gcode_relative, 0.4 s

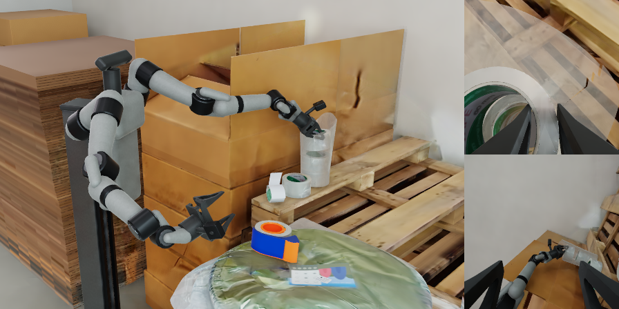R 535 -355 248, 53 78 33, 38 13 -92, 68. L 633 438 210, 69 33 -64, 42 -91 -2, 24. Camera 1008 -1587 874, -32 88 -34, 94 35 0

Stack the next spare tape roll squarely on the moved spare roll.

T1 G91 G1 X0.0 Y0.0 Z0.0 A0.0 B0.0 C0.0 S68.4
T2 G91 G1 X-13.3 Y-42.1 Z18.0 A-1.5 B1.5 C9.8 S0.6
